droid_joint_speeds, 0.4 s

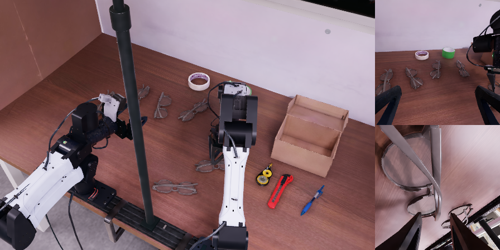R joints 25 136 106 -85 -16 79, 296 -53 45, -49 8 -87, -74 -56 37, 37. L joints -1 1 4 -12 14 -2, 231 207 188, 96 -24 -14, -24 -97 7, 94. Camera -430 -374 1021, 60 35 -72, 50 -87 0

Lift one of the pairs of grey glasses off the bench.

[0.01, 0.00, -0.13, 0.11, -0.01, -0.01, 0.62, 0.00, 0.00, 0.00, 0.00, 0.00, 0.00, 0.00]
